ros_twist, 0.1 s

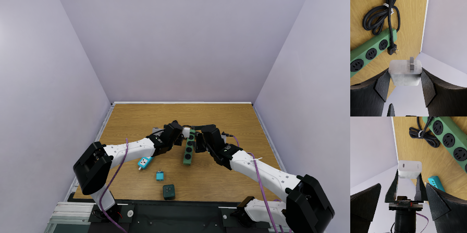R 332 -84 193, 83 22 -52, -53 -3 -85, 83. L 372 -18 153, 81 -16 -56, 56 -7 82, 53. Camera -122 -21 828, 67 5 -74, 3 -100 -3

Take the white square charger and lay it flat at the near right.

right_twist: {linear: {x: 0.000, y: 0.000, z: 0.000}, angular: {x: 0.02, y: -0.01, z: 0.02}}
right_gripper: {position: 0.083}
left_twist: {linear: {x: 0.000, y: 0.000, z: 0.000}, angular: {x: 0.01, y: -0.01, z: -0.04}}
left_gripper: {position: 0.040}
